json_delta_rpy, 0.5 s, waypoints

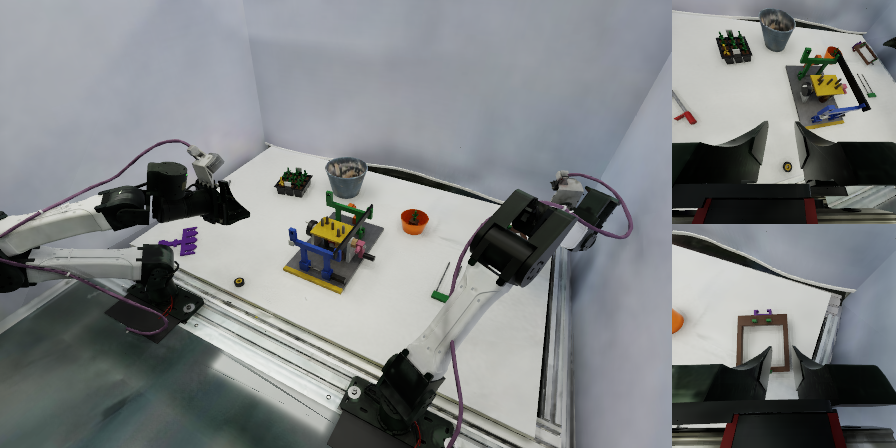R 570 -473 99, 85 33 -41, 36 -93 -1, 31. L 207 203 173, 92 -25 -30, -20 -96 20, 44. Camera -290 -340 692, 68 37 -63, 47 -88 -1

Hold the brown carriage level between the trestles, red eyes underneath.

{"right": {"position": {"x": 0.8, "y": -11.8, "z": -39.1}, "rotation": {"roll": 0.2, "pitch": -0.3, "yaw": 1.3}, "grip": 0.37}, "left": {"position": {"x": 0.0, "y": 0.1, "z": 0.2}, "rotation": {"roll": -0.1, "pitch": -0.1, "yaw": 0.0}}}
